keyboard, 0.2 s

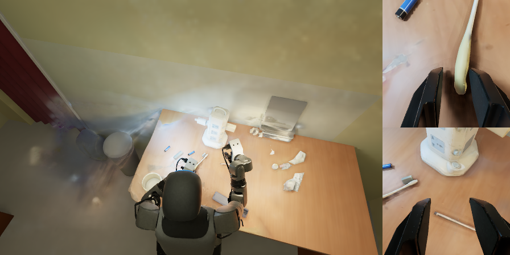R 189 922 468, -25 68 69, 94 1 33, 38. L 4 1059 432, 30 74 60, 88 3 -48, 25. Camera 1074, 0 83 56, 100 0 0

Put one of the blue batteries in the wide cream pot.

L> r15 w7 e1
